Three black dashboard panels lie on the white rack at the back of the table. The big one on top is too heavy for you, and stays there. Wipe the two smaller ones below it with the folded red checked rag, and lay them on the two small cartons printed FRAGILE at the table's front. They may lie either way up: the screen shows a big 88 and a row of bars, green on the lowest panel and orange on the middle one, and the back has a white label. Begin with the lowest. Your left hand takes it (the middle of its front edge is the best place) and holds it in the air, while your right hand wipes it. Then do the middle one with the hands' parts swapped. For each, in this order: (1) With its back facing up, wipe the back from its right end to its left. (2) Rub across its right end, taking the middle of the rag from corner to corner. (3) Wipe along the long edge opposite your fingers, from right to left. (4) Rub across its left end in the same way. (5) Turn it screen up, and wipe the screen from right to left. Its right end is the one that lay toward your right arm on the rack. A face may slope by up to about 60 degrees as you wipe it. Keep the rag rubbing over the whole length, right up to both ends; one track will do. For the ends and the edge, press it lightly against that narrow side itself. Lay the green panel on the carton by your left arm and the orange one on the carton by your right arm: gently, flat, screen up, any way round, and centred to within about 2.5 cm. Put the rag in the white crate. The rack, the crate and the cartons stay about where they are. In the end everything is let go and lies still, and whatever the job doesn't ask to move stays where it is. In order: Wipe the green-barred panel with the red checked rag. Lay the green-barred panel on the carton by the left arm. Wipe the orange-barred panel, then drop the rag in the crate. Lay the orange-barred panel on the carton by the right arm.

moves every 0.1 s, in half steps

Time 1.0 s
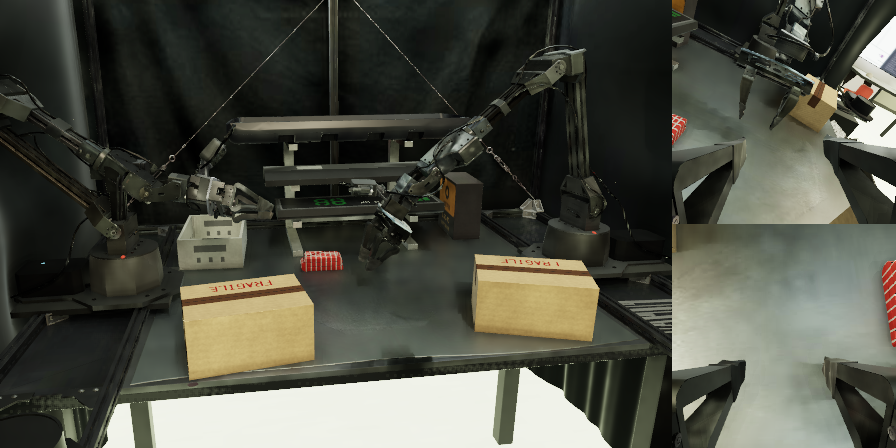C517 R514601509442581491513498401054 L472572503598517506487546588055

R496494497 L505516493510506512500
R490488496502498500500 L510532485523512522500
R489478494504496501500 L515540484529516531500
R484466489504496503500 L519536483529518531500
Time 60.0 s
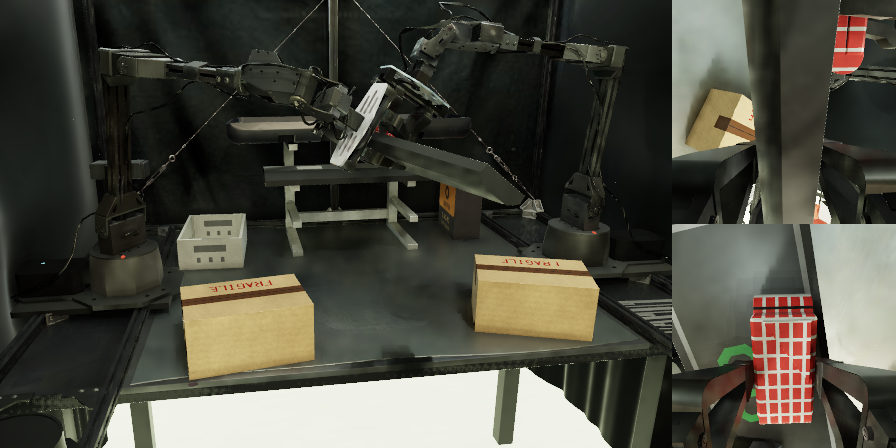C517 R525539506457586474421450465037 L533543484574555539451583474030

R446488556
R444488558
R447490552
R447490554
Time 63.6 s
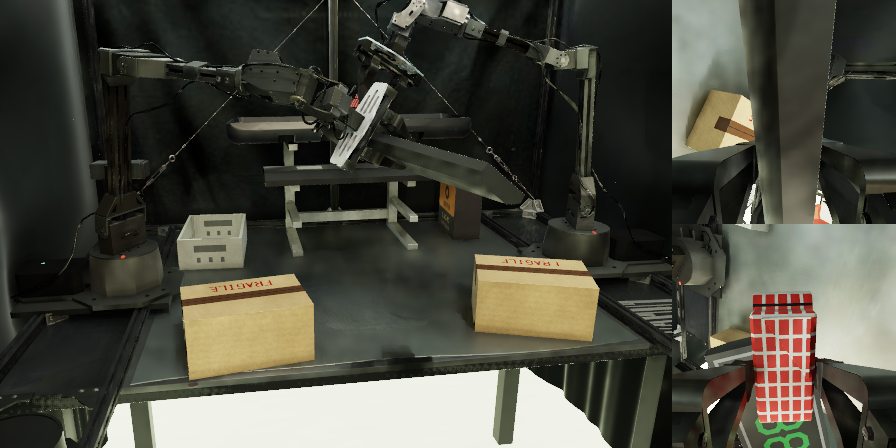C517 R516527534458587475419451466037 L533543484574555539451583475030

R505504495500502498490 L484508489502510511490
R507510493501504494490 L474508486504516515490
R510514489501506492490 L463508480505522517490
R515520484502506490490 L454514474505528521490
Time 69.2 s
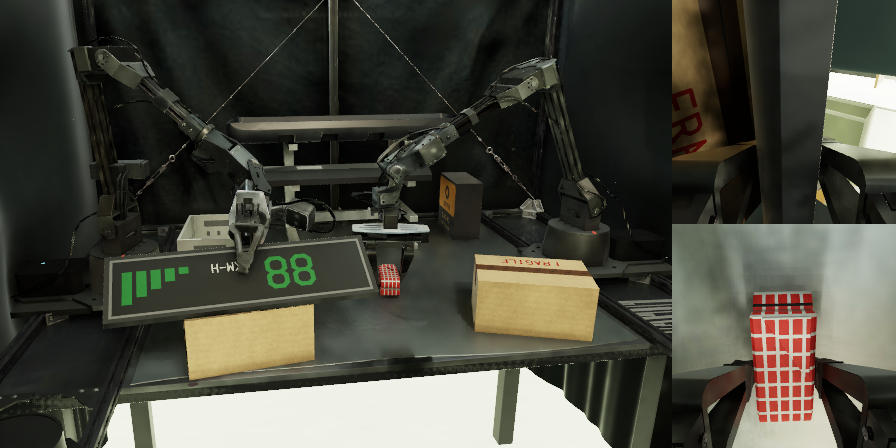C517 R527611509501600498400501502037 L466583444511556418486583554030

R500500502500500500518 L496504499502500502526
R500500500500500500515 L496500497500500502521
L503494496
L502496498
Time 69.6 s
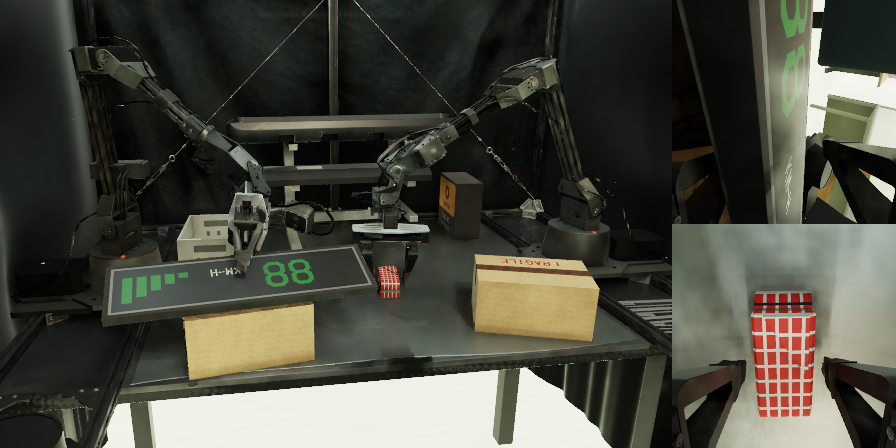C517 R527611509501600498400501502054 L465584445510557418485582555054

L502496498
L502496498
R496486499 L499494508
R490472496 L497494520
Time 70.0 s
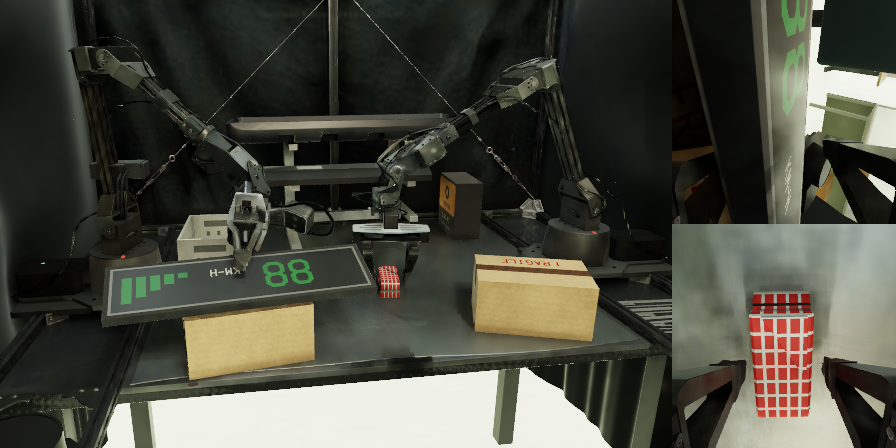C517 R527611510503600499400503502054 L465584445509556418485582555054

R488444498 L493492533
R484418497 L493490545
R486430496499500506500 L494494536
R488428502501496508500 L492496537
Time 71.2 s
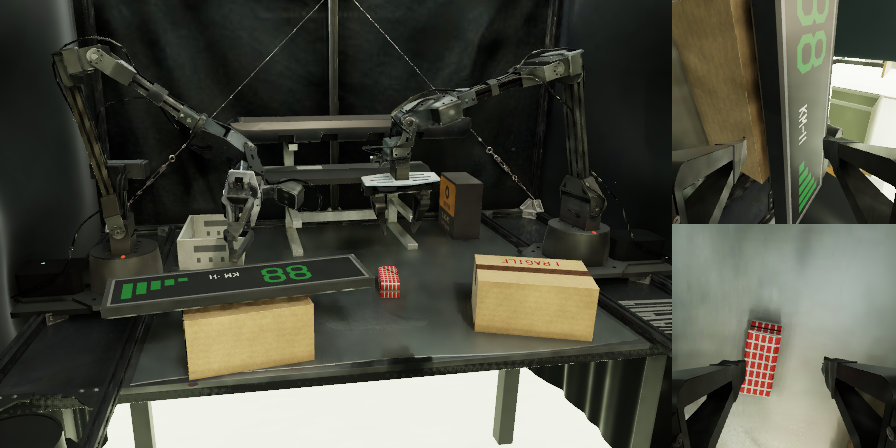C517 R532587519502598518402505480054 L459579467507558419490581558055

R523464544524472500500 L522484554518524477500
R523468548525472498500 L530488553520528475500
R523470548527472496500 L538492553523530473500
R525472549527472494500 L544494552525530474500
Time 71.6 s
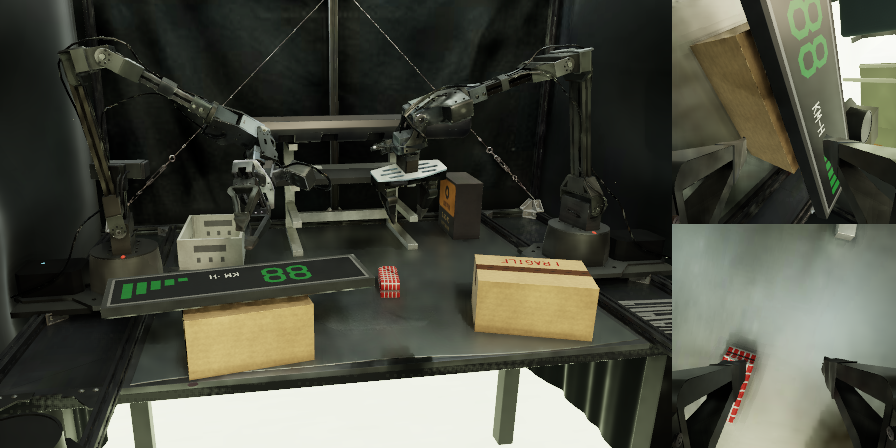C517 R537583527501595533407513465054 L463577475502567426513574567055

R524472551529472495500 L549494548525530474500
R524472552530472493500 L555496547523532473500
R524472552530472491500 L559498546522536475500
R522474550530472489500 L563498547524536476500
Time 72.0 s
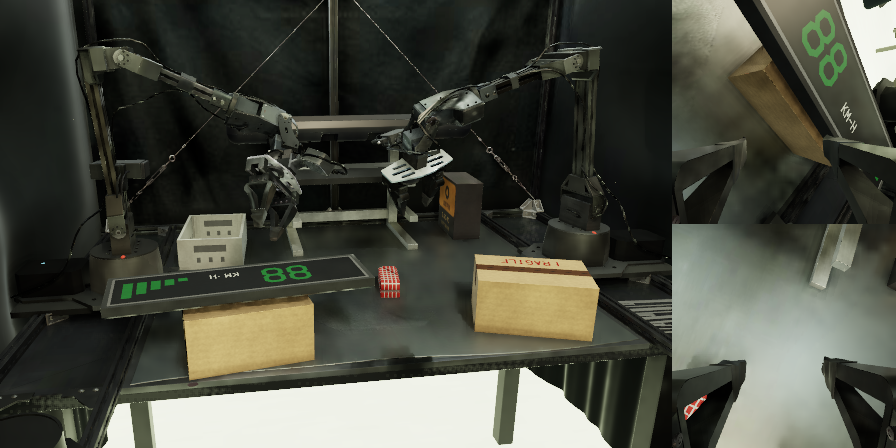C517 R541579536500587549416526453054 L471577482497576435537561570055

R524474551530474489500 L568498545524536476500
R522472550532476487500 L572498546524536476500
R522472550533476485500 L574498546522536477500
R522470550533476485500 L576498545522536477500
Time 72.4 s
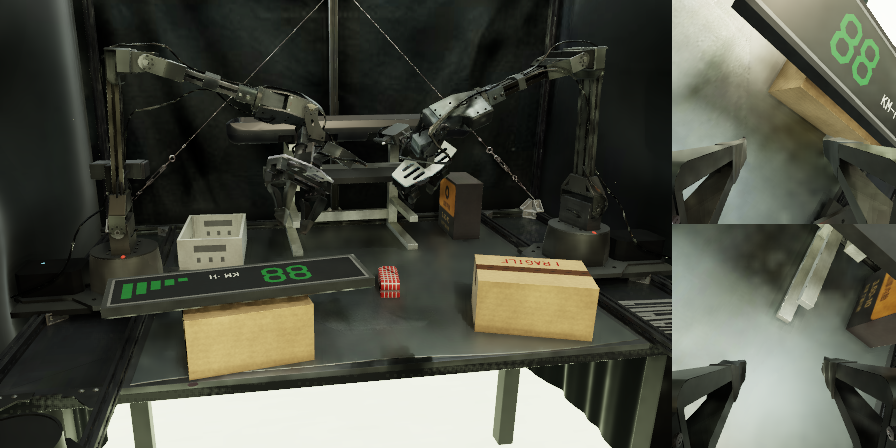C517 R545577544499578562425541448054 L481577489494584445557548567055

R523470548533476483500 L580498545524536478500
R521468546533478483500 L580498543524536478500
R521468546533478481500 L580498541524538478500
R521468544533480481500 L582500542524538479500
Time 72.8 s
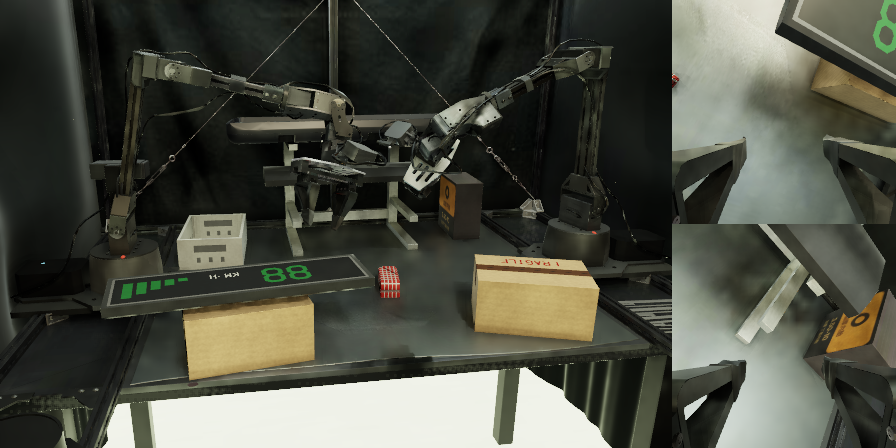C517 R550572553498563577441562448054 L496579497493591460578530555055

R520466542533480481500 L581500539524538479500
R520466540534480479500 L579500539524538479500
R518464537532482479500 L579502537524536479500
R517464535532484479500 L577502537525536482500
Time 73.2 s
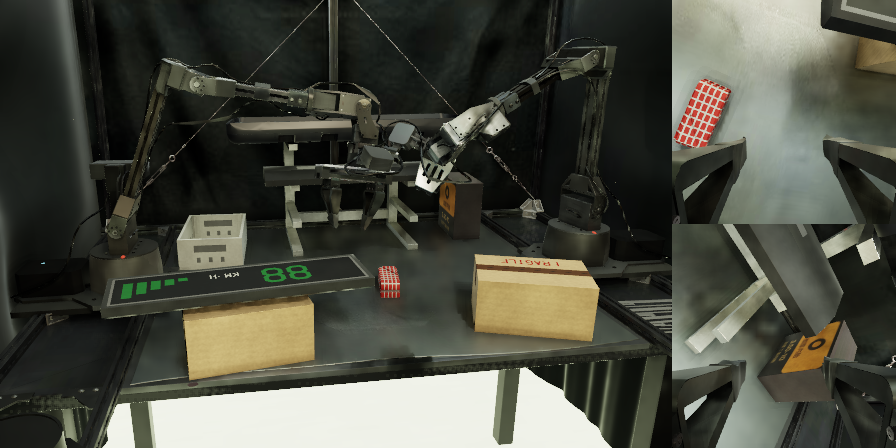C517 R554567560496548588457579455054 L508581503494596474591516538055

R517462533534484479500 L575504534525538482500
R515462531534484479500 L572508532525538484500
R516464527532484479500 L568508531525538484500
R514464525532486479500 L562514528523534485500
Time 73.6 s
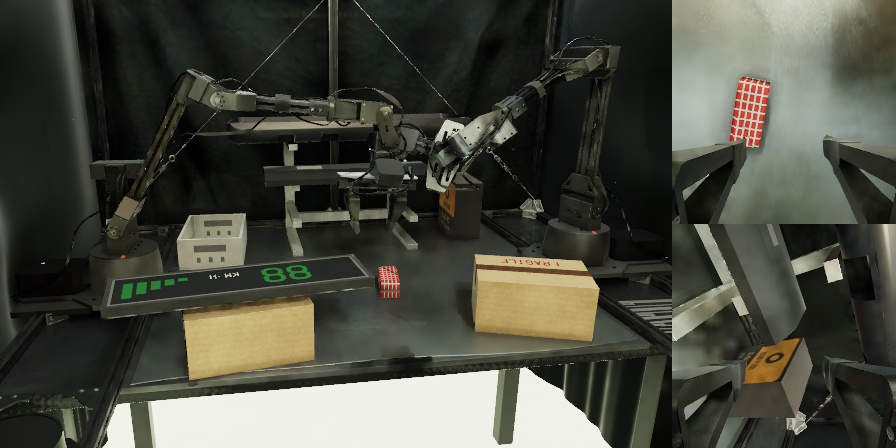C517 R557562565493531595474591468054 L519586508495599489598507516055

R513464522531486481500 L559516526523532485500
R513466520529488480500 L547522520520528487500
R513466520529488480500 L540528519516522488500
R511468518527490482500 L526542514510512489500
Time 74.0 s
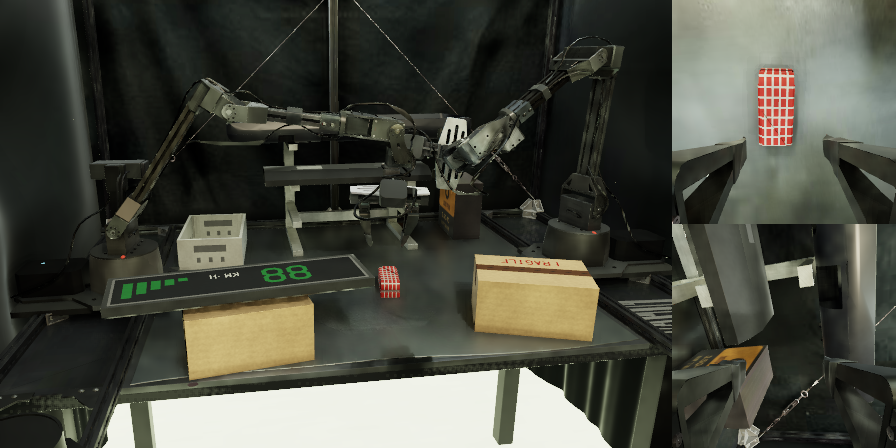C517 R560557569489516598489598483054 L526593510498600499600502500055

R508472515525492484500 L515550510505506493500
R506480511518496489500 L505538507503502494500
R505484509513496492500 L503532507
R505486507511496494500 L503528507
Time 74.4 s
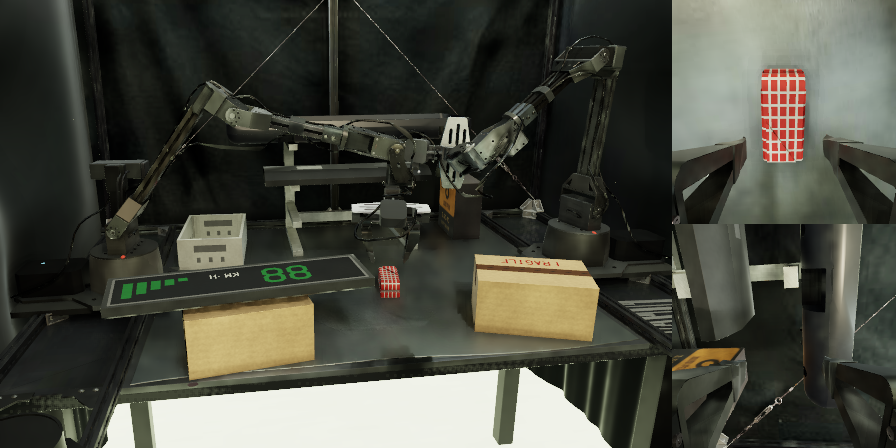C517 R561554570486507599497600492054 L527602511499600500600501499055

R505486507511498494500 L503528507
R503488507509498495500 L503520507
R505490505509500497500 L503514507
R505492505507500497500 L501510506
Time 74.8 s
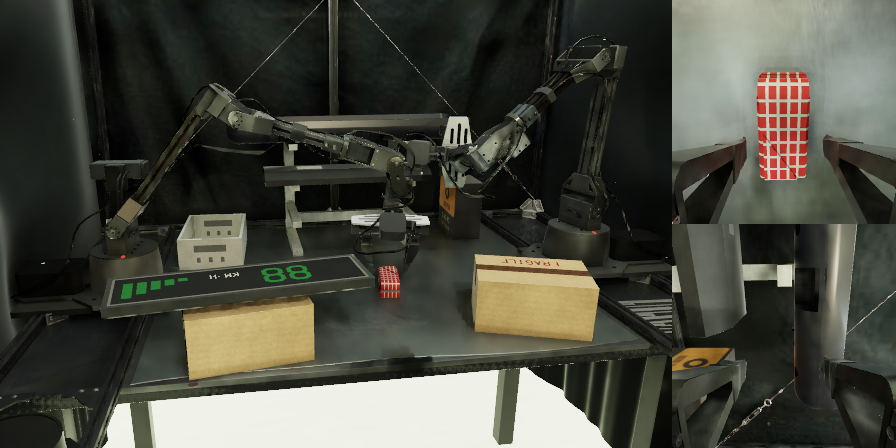C517 R561553571484504599500600496054 L527608511499600500600501499055

R503492505507500497500 L501508506
R503492505507500497500 L501506504
R503492505506500499500 L501506504
R505492505504500499500 L501504506
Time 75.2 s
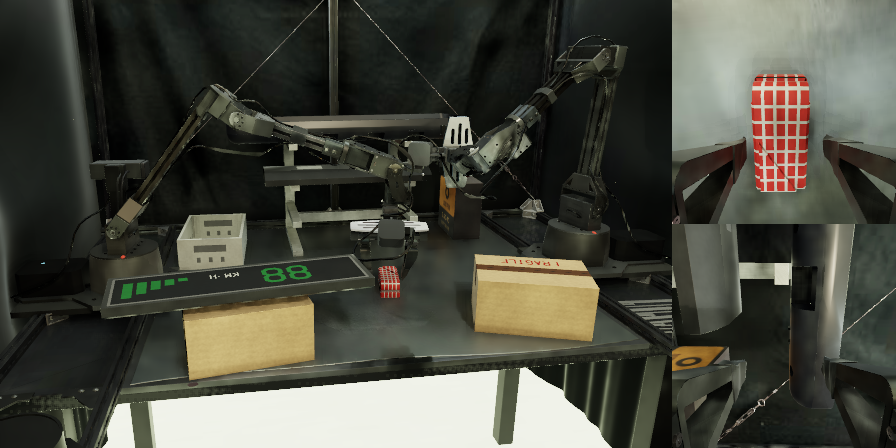C517 R562552571484501599502600499054 L526610511500600500600500499055

R503492505 L501500504
R502496502 L503494505
L503490505
L503490505
L505488505
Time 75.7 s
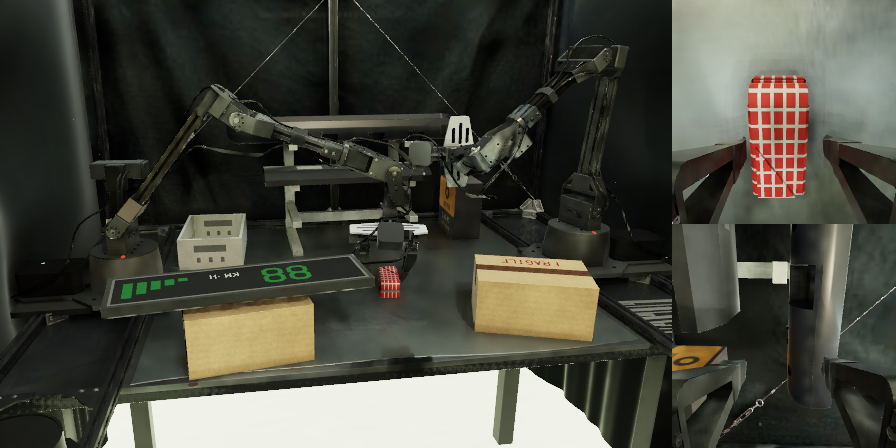C517 R562552571484501599502600499054 L526612511500600500600500499055

L503488505
L504488503
L504488503
L504488503
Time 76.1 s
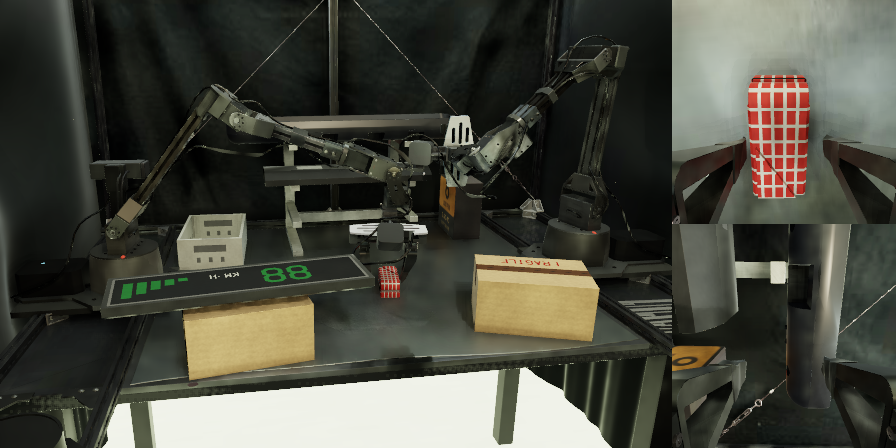C517 R562552571484500599502600500054 L526612511500600500600500499055

L504488503
L502490500
L502494500
hold
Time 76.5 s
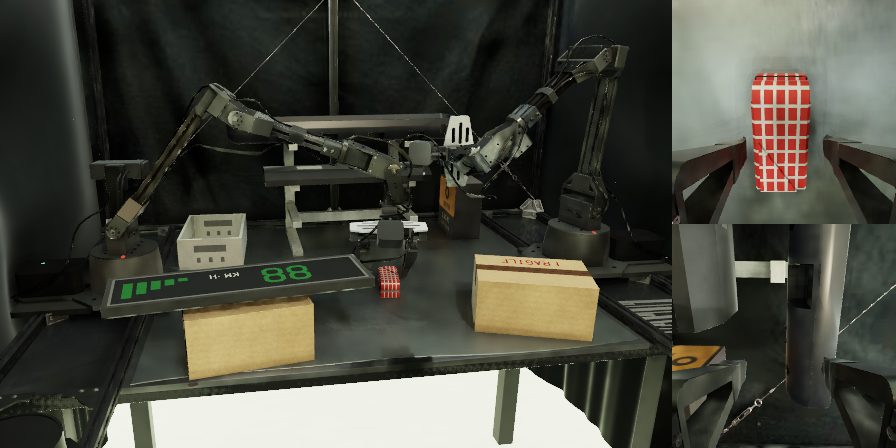C517 R562552572484500599502600500054 L526611511501600501600499499055

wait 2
L502500500
L500504502
L500502500500500500460
L500502500500500500460
L500502500500500500460
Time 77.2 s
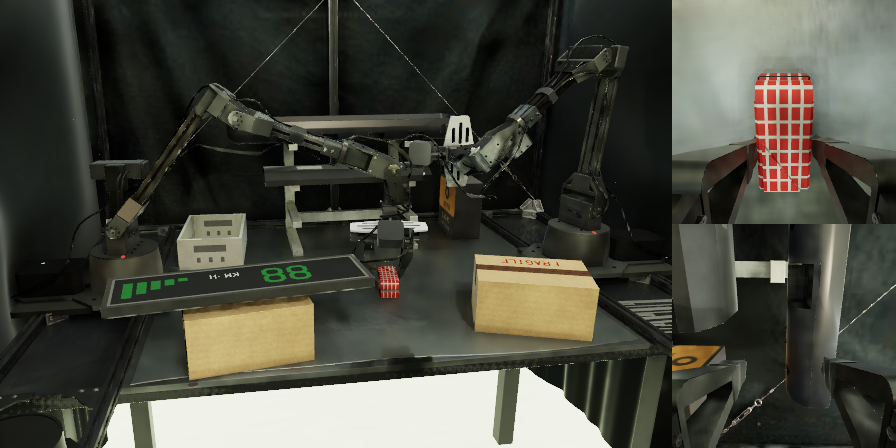C517 R562552572484500599502600500054 L526611511501600501600499499038

L500502500500500500464
L498502502500500500464
L498502502500500500464
R488506496502500498500 L498490502
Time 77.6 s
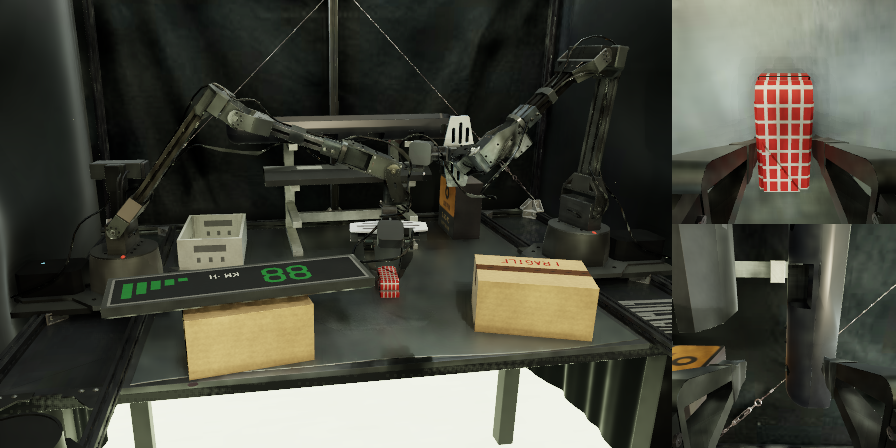C517 R562552572484500599502600500054 L526611511501600501600499499038

R479510495503500496500 L500476500
R467516493503498494500 L500446500
R457518491503498496500 L506420501
R465512492 L510432502
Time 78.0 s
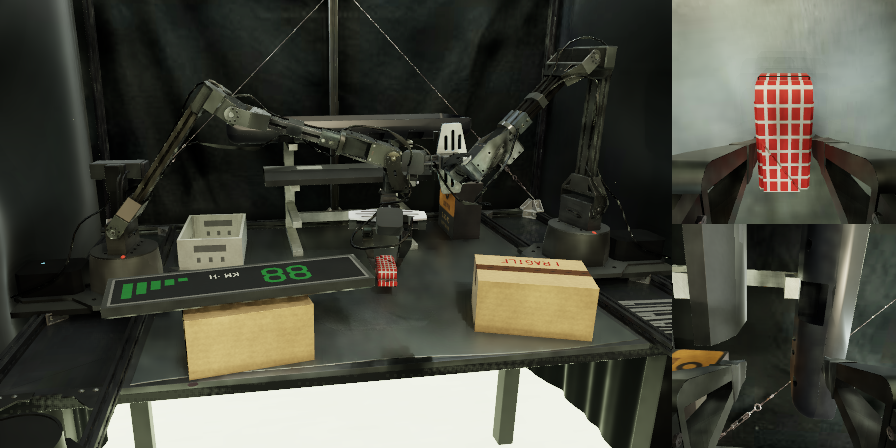C517 R559555571484499599506600502054 L525605511500600501600500499038

R463512490502498498500 L499432496499502496490
R457516489 L489428490497502495490
R457516489502500498500 L488426488495504495490
R453516490 L479430482493506493490
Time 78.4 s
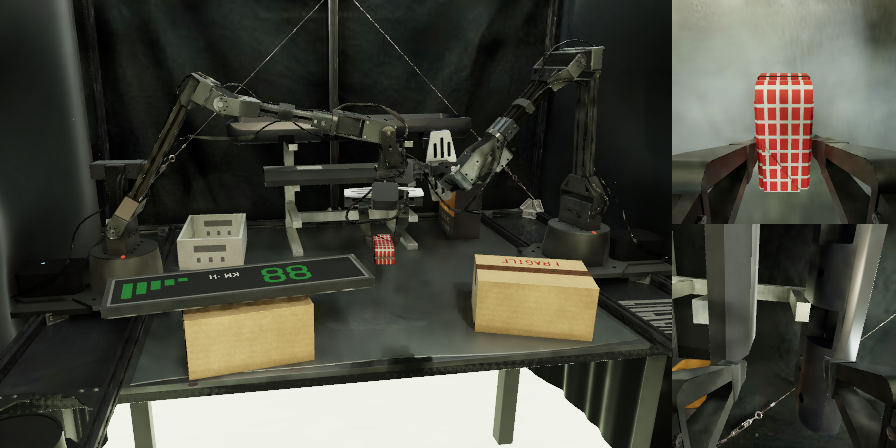C517 R552559570483497599509599504054 L523592510502600499600498498038

R449516488502500500500 L469430479493506493490
R447518487 L463430478491506494490
R443518487500502500500 L459432477491506494490
R437516486 L457434479489508492490
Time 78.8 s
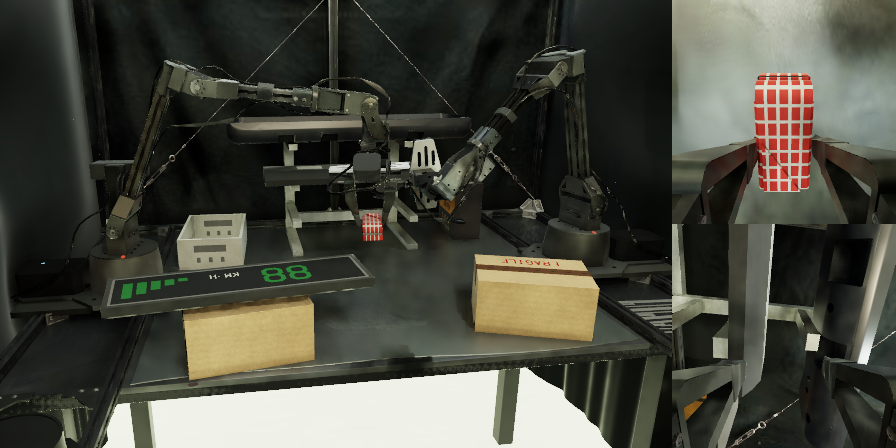C517 R544563568484497599511599505054 L517579507506600494600493494038

R439516488 L455436479489508490490
R435514486499502504500 L452440482489508490490
R432514485 L449440488490506488490
R435510486497502504500 L453446492490506488490
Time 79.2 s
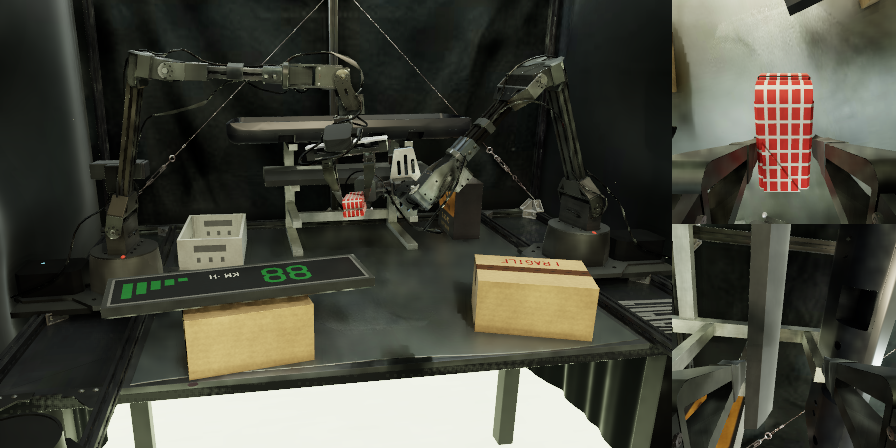C517 R533567566485497599510599505054 L508567503513598488598485489038

R434508485497502506500 L451450502490504486490
R430508483497500508500 L450450510492504485490
R436506484497500508500 L454456511492502487490
R437502486495498507500 L453458517494502485490
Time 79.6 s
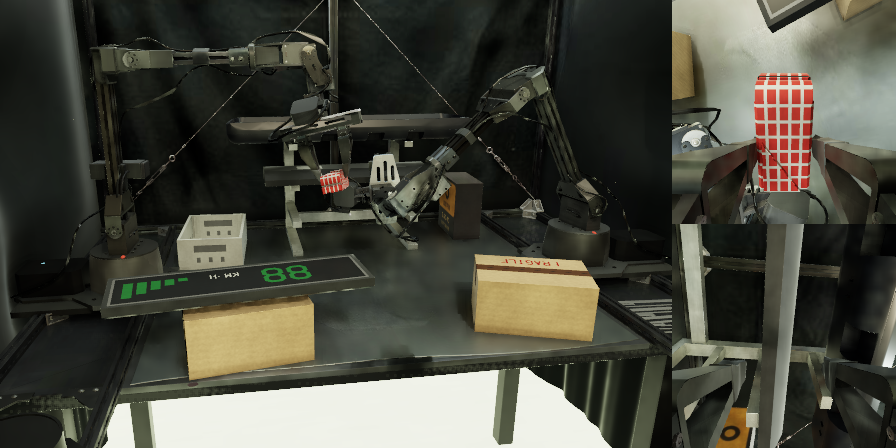C517 R523570563486498599508600503054 L499557504523596484596475487038

R437500488495496507500 L452460523495502483490
R443496491495496507500 L458466522494500485490
R449494502497498508500 L457470526496500485490
R451492512497498508500 L455470529497498481490
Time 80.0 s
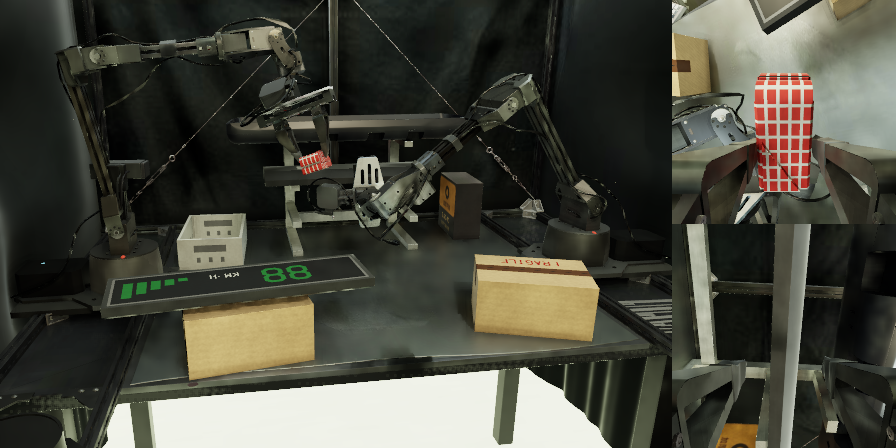C517 R514572563485499599506600501054 L490548508534592482592463485038

R460492512497496508500 L463476528496498485490
R472486534497498506500 L462478532499496484490
R482482550 L460478536499496482490
R489480545 L471484530500496486490
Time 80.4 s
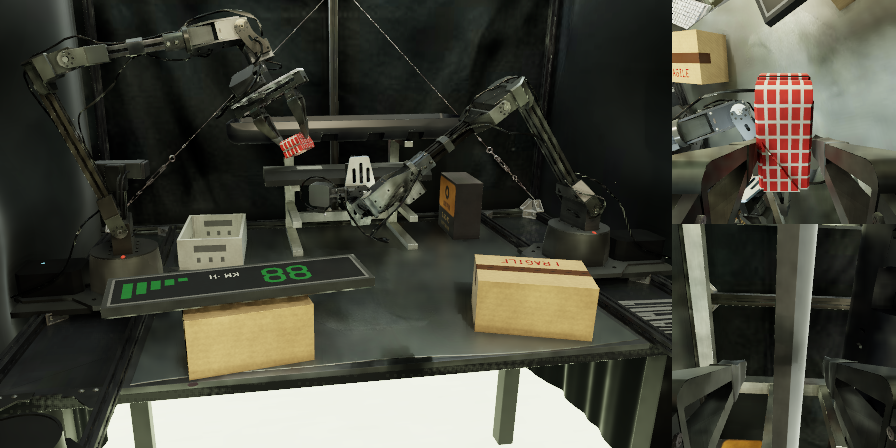C517 R510572568484500599505600500054 L482542512545588483587452485038

R488482549 L471486530500494488490
R486484546 L471488528500494490490
R488484539 L475488530500494490490
R490484537 L479494527501494492490
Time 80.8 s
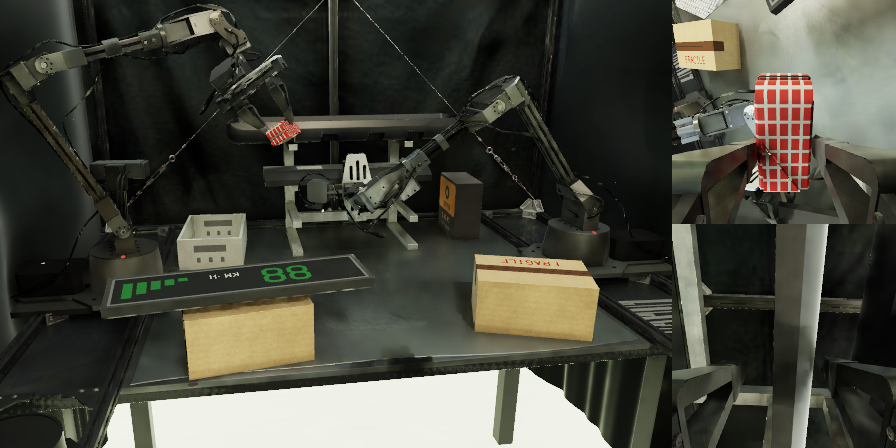C517 R509573576485501599505600500054 L476537517554583487582444485038

R489484531 L484498524499494494490
R488486524 L489500520499494496490
R488486522 L493504519498494498490
R490488515 L500510514
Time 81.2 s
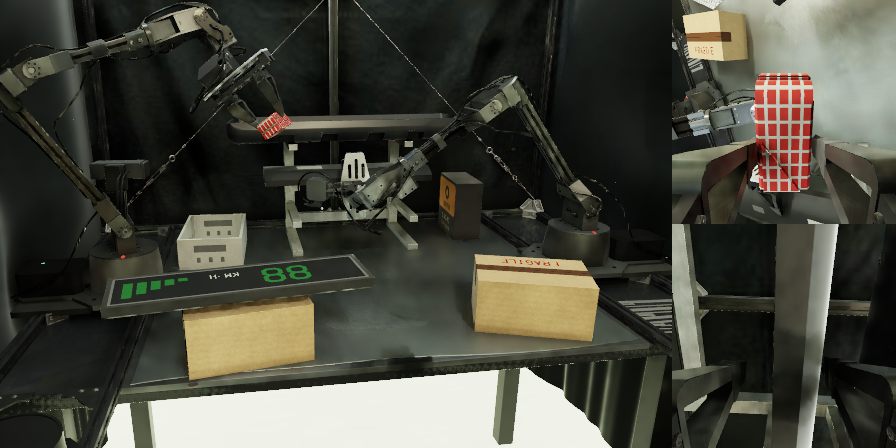C517 R508573582485501599505600500054 L471533519560580490578439486038

R491486509 L502510512496498501490
R491488507 L502508514496498501490
R491488509 L500510514496496501490
R491488509 L499508516498496502490
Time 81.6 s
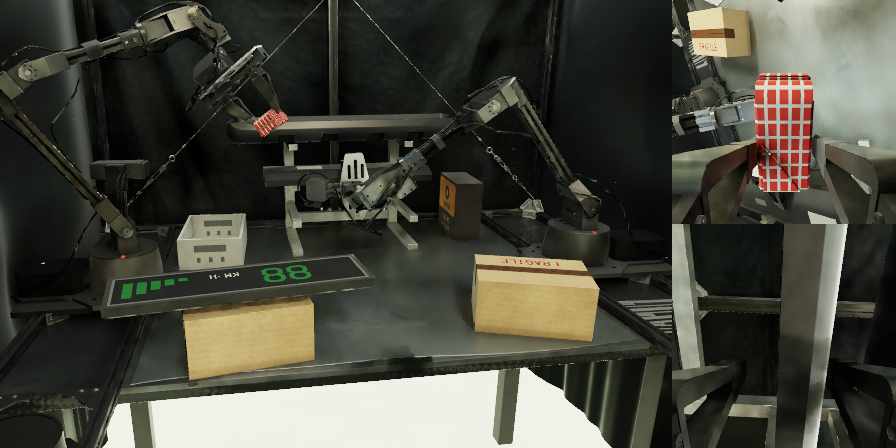C517 R508574583484501599505600500054 L469532521562578492577438486038

R491488509501498506500 L500508514498496502490
R491488507499498506500 L504512511
R493486505 L509518509495498505490
R494488501 L511518508493498505490
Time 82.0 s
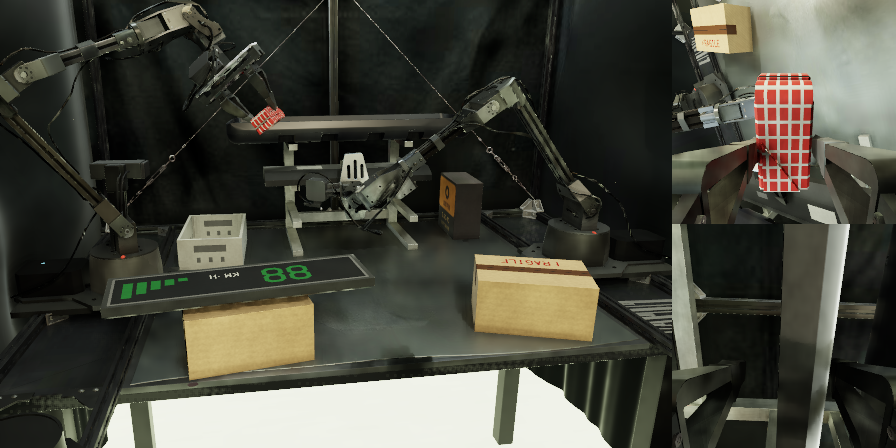C517 R508574584484500599505600500054 L468531521563577493576437485038

R494488501 L513518508493498505490
R494486499 L513518508495498505490
R494486499 L513518510495500505490
R496488499 L511516508495500505490
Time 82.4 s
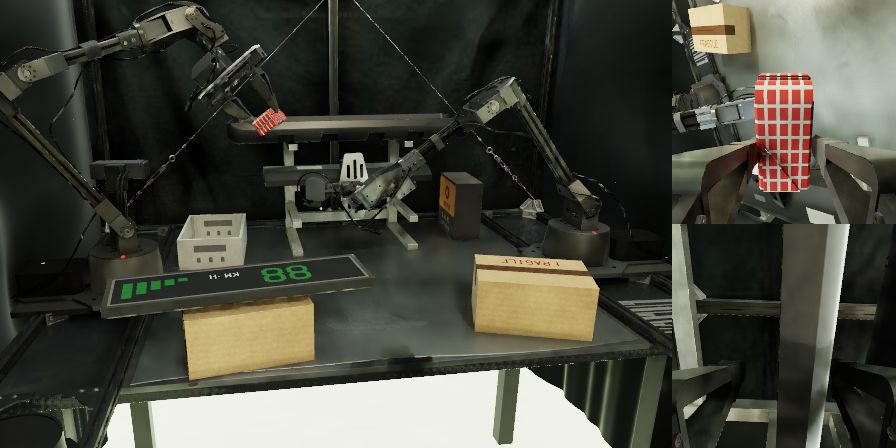C517 R507574584484501599504600500054 L469532522562578492577437487038

R496488499 L507510507
R498490500 L502504500
R500490500
R500492500
R500492500
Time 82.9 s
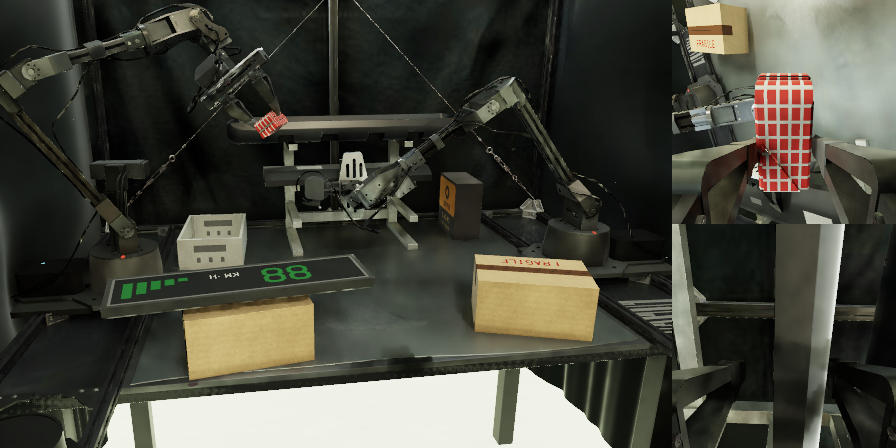C517 R507573584483501599504600500054 L469533522561579491578438487038

R500492500
R500494500
hold
hold
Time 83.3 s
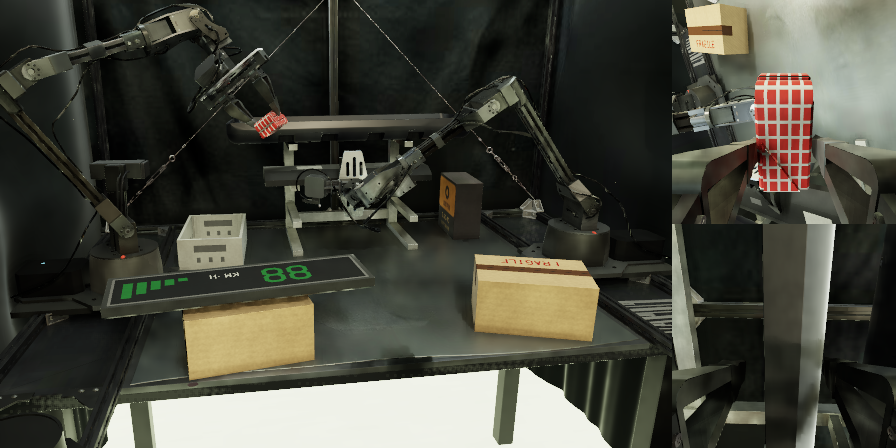C517 R507573584483501599503600499054 L469533522561579491578438487038

hold
hold
R502500500500502500460
R502500500502500500460
R500502500500500500460
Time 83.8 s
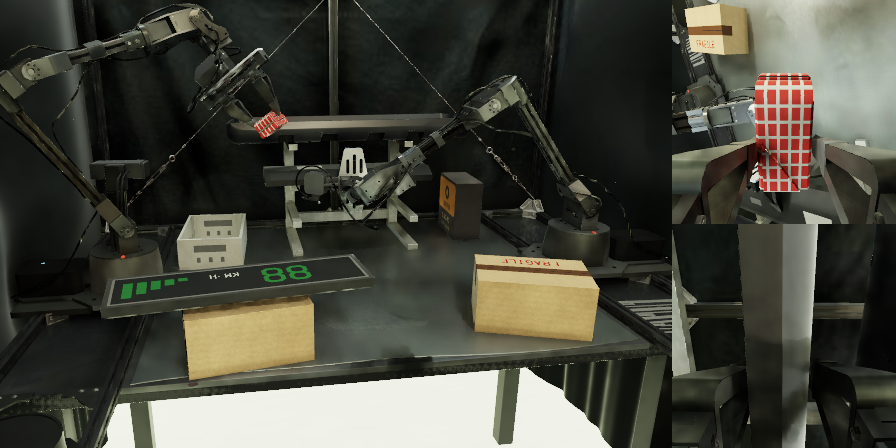C517 R507571584484500599501600500029 L469533522561579491578438487038

R502514500499500496471
R500512500498500498471
R502510500500500498471
R500498498
R501488496
R502480488
R503472480
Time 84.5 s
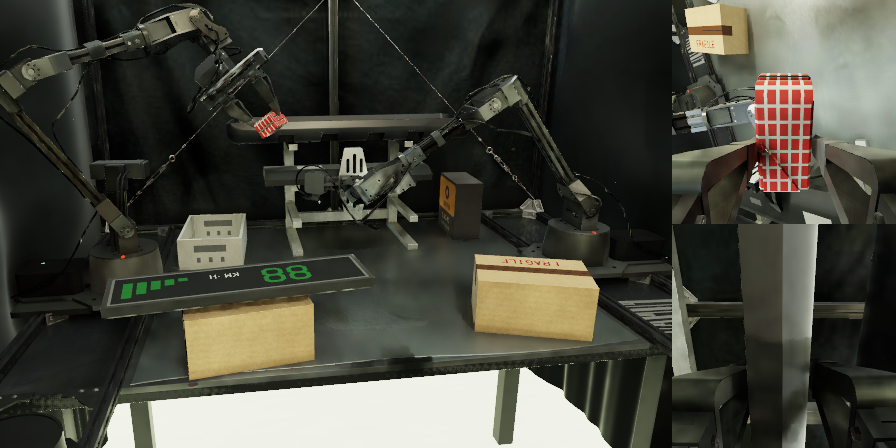C517 R507571584484501599502600499029 L469533522561579491578438487038

R507472457
R509470433
R510472412
R510470402
